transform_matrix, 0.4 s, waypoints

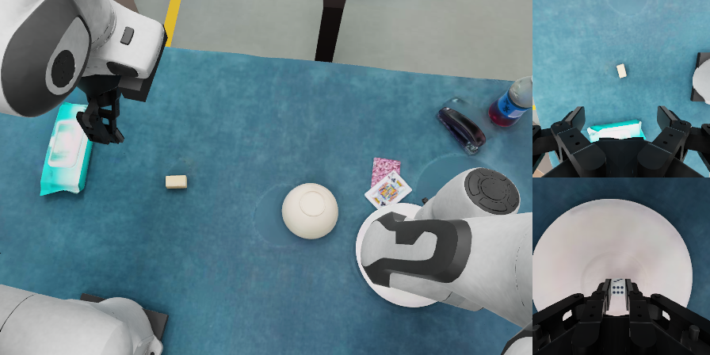R 281 -256 32, -8 0 -100, -64 77 5, 17. L 326 250 309, -2 0 -100, -100 -2 2, 85. Camera 81 -21 891, 31 8 -95, 24 -97 0
right matrix: -0.768 -0.635 -0.080 0.281 -0.637 0.770 0.004 -0.256 0.059 0.054 -0.997 0.032; gripper: 0.017
left matrix: 0.024 -1.000 -0.016 0.326 -1.000 -0.024 0.001 0.250 -0.002 0.016 -1.000 0.309; gripper: 0.085

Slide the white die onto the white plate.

right matrix: -0.779 -0.624 -0.064 0.284 -0.625 0.781 -0.002 -0.259 0.051 0.039 -0.998 0.030; gripper: 0.000
